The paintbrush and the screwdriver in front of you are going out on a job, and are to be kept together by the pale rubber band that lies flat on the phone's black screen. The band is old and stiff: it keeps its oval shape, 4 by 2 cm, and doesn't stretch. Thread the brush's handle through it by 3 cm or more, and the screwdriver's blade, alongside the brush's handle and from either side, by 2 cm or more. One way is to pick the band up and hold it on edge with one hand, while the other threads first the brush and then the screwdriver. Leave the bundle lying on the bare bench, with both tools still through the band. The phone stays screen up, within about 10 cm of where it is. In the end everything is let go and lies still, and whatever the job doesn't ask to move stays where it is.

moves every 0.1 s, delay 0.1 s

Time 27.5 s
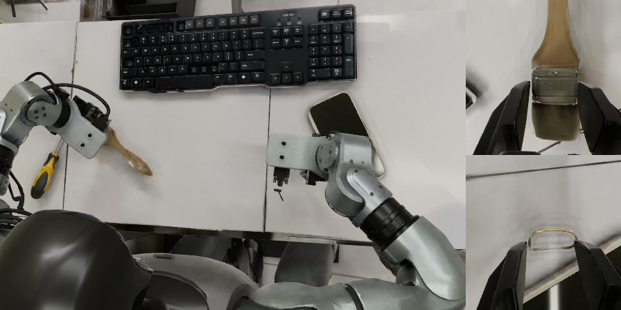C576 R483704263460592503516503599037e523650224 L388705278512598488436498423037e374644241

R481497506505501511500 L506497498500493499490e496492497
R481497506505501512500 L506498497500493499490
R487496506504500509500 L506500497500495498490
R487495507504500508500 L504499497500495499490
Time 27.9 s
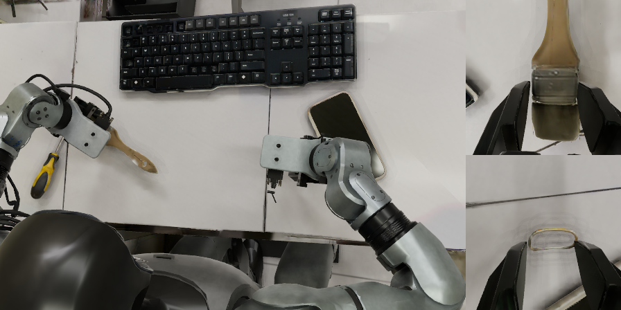C576 R477705263450586506517503599037e522652222 L390704277513599489441498419037e373642241

R484496506504501509500 L505499497500495499490
R481497505504501511500 L506499497500494499490
R481497505504501512500 L506499498500494498490
R487496505503501509500 L504498499500495498490
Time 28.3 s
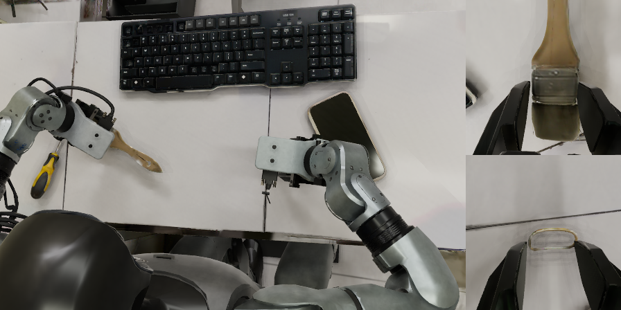C576 R472705263441580508517503598037e521655221 L391704276513599489446498416037e373642240

R486496505503501509500 L504498499500495499490
R484496505504501510500 L505498499500494499490
R481497505504501511500 L506498498500493499490
R482497505504501511500 L505498498501493499490
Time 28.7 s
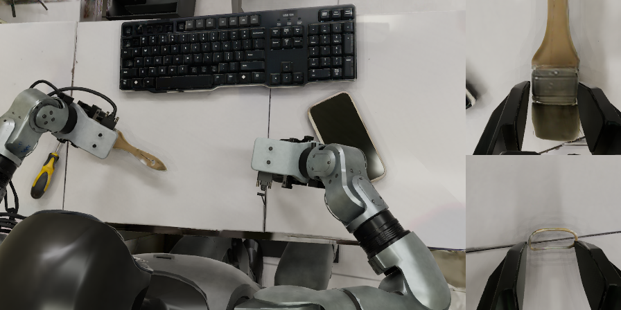C576 R467705263432573510518504598037e519657219 L392704275514598490450498413037e372642239

R486497505503501508500 L504498499501495499490
R486497504503501509500 L505499499500495498490
R484497503503500510500 L505499499500494498490
R481497503503500512500 L506499498500494499490
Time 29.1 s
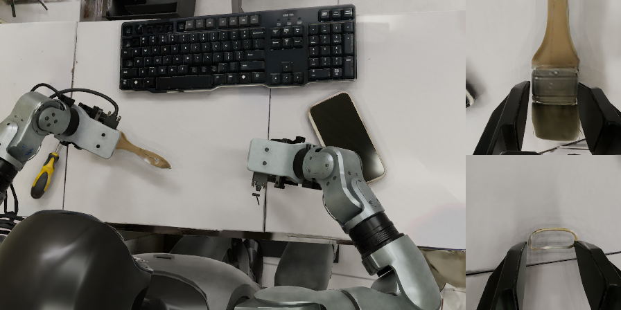C576 R462705263425565512518503598037e517660218 L393705275514599491455498411037e372641238

R480497503503500512500 L506499498500494499490
R485497502502500509500 L504498499501495499490
R485497501502500509500 L504499499500495499490
R483497501503501510500 L505499499500494499490
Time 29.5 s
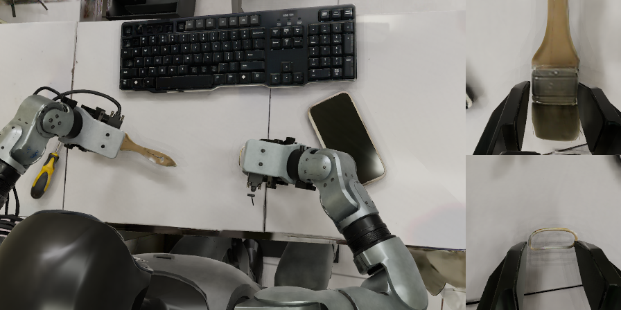C576 R457705264418556513518504598037e514663218 L395705274515599492460498408037e372642238

R479498501503501512500 L506499499500493499490
R480498502503500512500 L506499498500494499490
R485498501502500509500 L505499499500495499490
R486497501502500508500 L504499499500496499490
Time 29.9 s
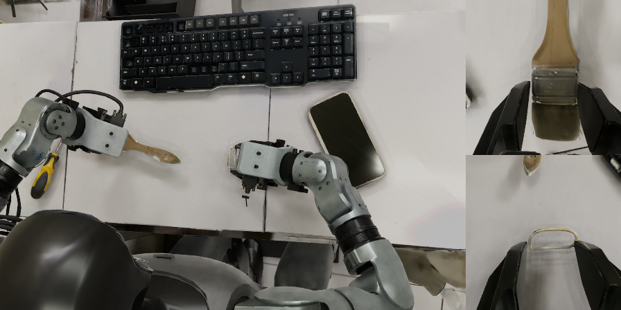C576 R452705264412546515519504598037e510666217 L396705274515599492466498406037e371642237

R485496501503500509500 L505499499500495498490
R483497501502500509500 L505499499500495498490
R485497502502500509500 L505499499500495499490
R486496502502500508500 L505499499501496499490
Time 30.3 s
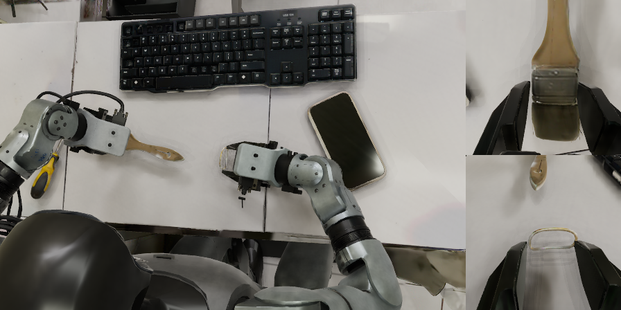C576 R448706264409537517520505598037e507668217 L397705274516599493470498405037e371642237

R487496502503499508500 L505500498500496499490
R488496501502499506500 L504500498500497499490
R489496501502499506500 L503499499500497499490
R489496501502499506500 L504499499
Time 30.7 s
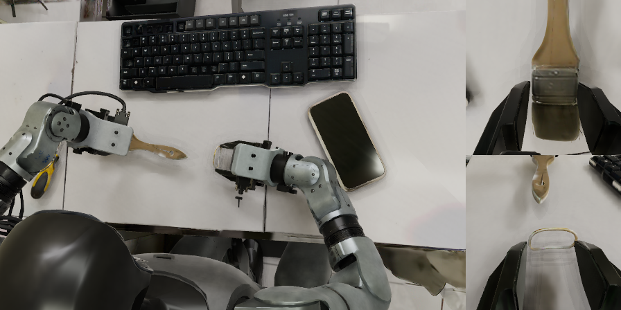C576 R445706264407531518520504598037e504669218 L398705273515599494473498404037e371642237

R488496501502499506500 L504499499500497498490
R489496501502499505500 L504499499500497499490
R490496501501499505500 L503499499
R490496501501499505500 L503499500
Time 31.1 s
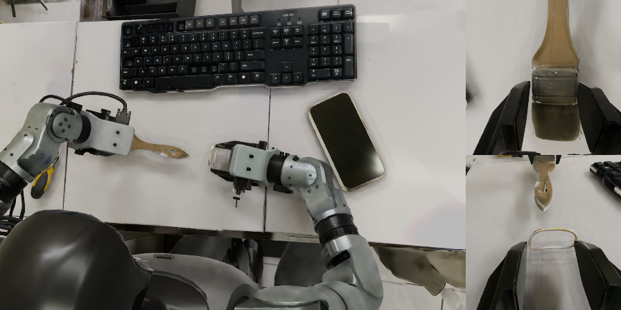C576 R443706264405526518520505598037e502670219 L399705273516599495476499403037e371642237

R491495501501499505500 L503499500500498499490
R491495500502499504500 L503499500
R491495501502499504500 L503499500
R491496501502499504500 L502500499500498499490
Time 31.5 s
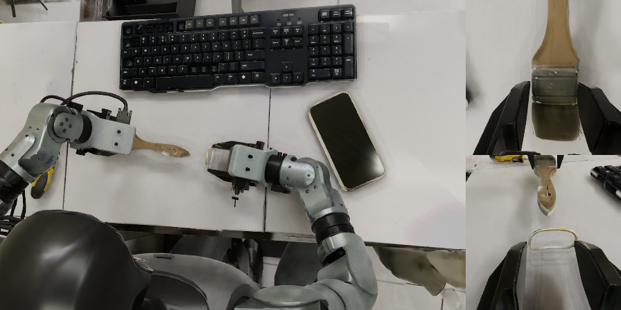C576 R441706264404523519520505598036e500671219 L399705273516599495477499403037e372643237

R491496501501499504500 L502500499
R491496501502499504500 L502500499
R491495501502500505500 L501500500500498500490
R491495501502500505500
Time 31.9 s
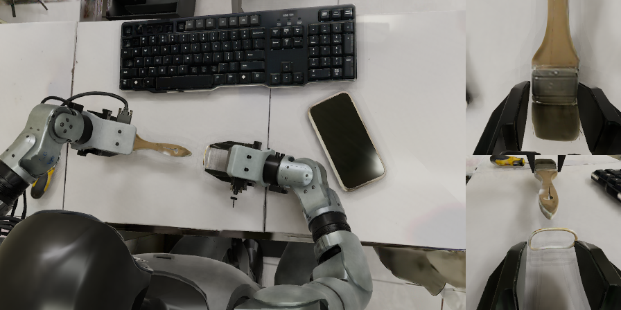C576 R440706264404520519520505598036e498671220 L400705273517598495479499402037e372643237

R491495502501499504500 L502501499
R492495502501499504500 L502501499500498500490
R494495502501499503500
R495495502
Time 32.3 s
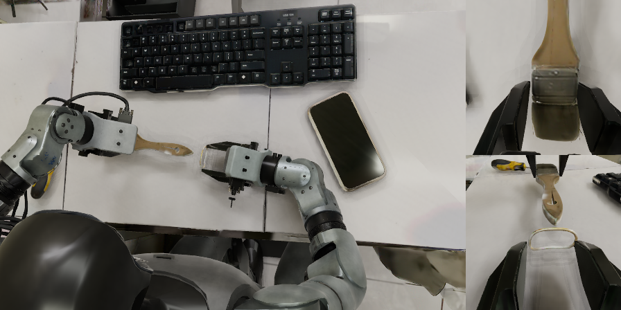C576 R438706264403517519520506598036e497672221 L400705273517598496480499402037e372643237

R495495502
R495495502
R495495502
R496496501
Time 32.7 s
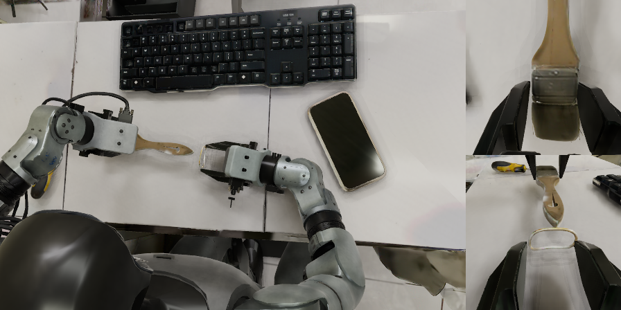C576 R438706264403517519520506598036e496672221 L400705273517598496481499402037e372643237

R497497500
R498499499
hold
hold
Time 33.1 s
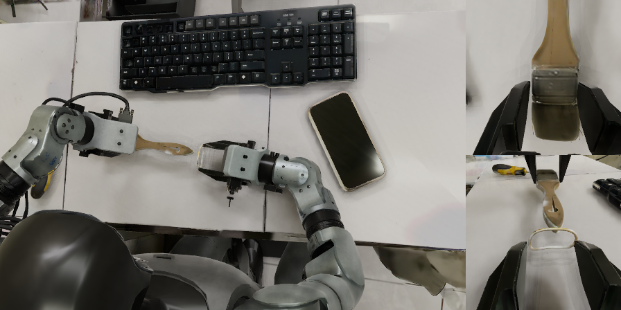C576 R437705265403516518519505598036e496672222 L401705273517598496481499402037e372643237

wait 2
L501499499
L502499499
L502499498
L502499498
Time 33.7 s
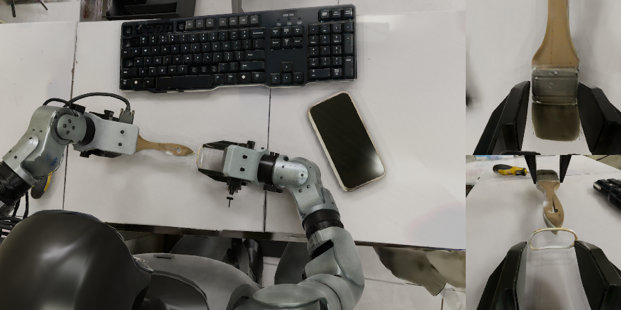C576 R437705264403515518519505598036e496672222 L401705272517598496481499402037e372643237

L503499498
L502499498
L501499498
hold
